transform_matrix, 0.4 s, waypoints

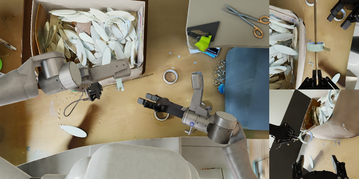R 270 -31 126, 35 91 -23, 36 -36 -86, 70. L 292 118 168, 7 -25 -96, -96 -29 0, 4. Camera 106 1 1105, 19 1 -98, 3 -100 0
right matrix: 0.863 0.361 0.353 0.270 -0.220 -0.360 0.907 -0.031 0.455 -0.860 -0.231 0.126; gripper: 0.070
left matrix: 0.278 -0.958 0.072 0.292 -0.924 -0.287 -0.254 0.118 0.264 0.005 -0.965 0.168; gripper: 0.004

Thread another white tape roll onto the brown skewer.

right matrix: 0.729 0.640 0.242 0.256 0.143 -0.489 0.861 -0.064 0.669 -0.593 -0.448 0.102
left matrix: 0.276 -0.958 0.073 0.292 -0.924 -0.286 -0.254 0.118 0.265 0.003 -0.964 0.168; gripper: 0.000
